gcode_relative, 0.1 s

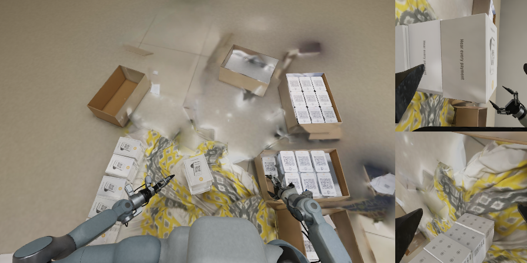R 343 -317 318, 53 34 -78, -75 -23 -62, 101. L 333 215 370, 63 -68 -37, 14 -38 92, 101. Camera 76 53 1488, 44 3 -90, 5 -100 -1

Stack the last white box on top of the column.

M2
